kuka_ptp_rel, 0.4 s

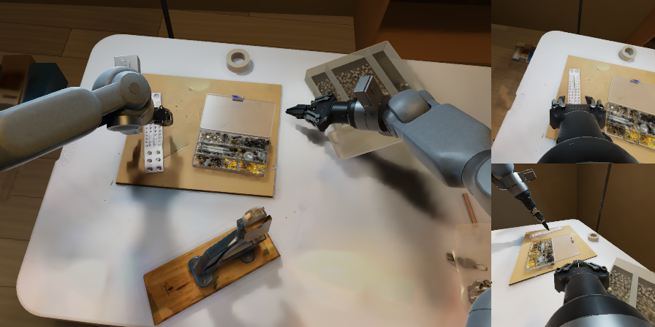R joints -158 -63 76 46 93 17 -42, 682 -94 40, 33 77 -56, 92 -39 1, 3. L joints 150 52 -96 -79 -146 24 -50, 626 230 41, 34 6 -94, 16 -99 0, 66. Camera 121 -19 925, 43 2 -90, 5 -100 0

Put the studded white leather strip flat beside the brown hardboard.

R: PTP_REL {A1 -1.36, A2 -1.83, A3 0.10, A4 -0.71, A5 0.24, A6 0.00, A7 2.03}
R: GRIP(2.5)
L: GRIP(64.4)
